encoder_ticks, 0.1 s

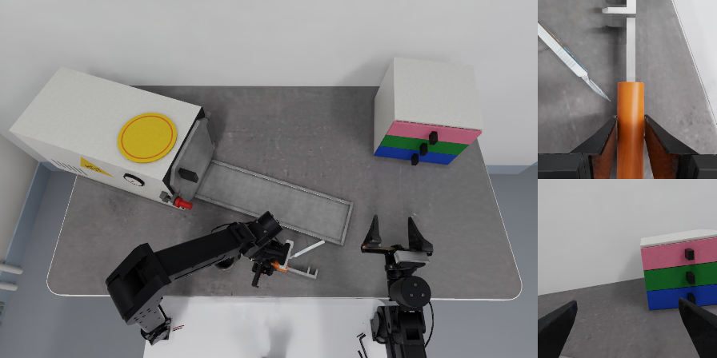R joints 2 1 0 7 3 9, 246 -307 200, 100 -3 7, -2 -99 -16, 88. L joints -51 100 60 -34 19 53, 168 -12 33, -14 -40 -91, -95 31 2, 22. Camera -3 3 982, 42 0 -91, 0 -100 0
2066,2058,2053,2130,2080,2154,88,1464,3190,2728,1660,2266,2649,22

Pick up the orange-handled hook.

2066,2058,2053,2130,2080,2154,88,1463,3151,2779,1571,2266,2649,0
